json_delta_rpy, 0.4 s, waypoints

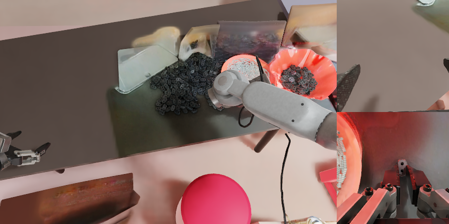R 595 -301 10, 17 -54 -82, -95 -30 0, 13. L 438 437 122, 72 -27 -64, -35 -94 0, 99. Camera 159 3 855, 45 4 -89, 2 -100 -4

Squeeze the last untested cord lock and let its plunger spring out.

{"right": {"position": {"x": -0.9, "y": -0.9, "z": -0.1}, "grip": 0.09}, "left": {"position": {"x": 0.0, "y": -0.1, "z": 0.0}, "rotation": {"roll": 0.0, "pitch": 0.0, "yaw": 0.1}, "grip": 1.00}}
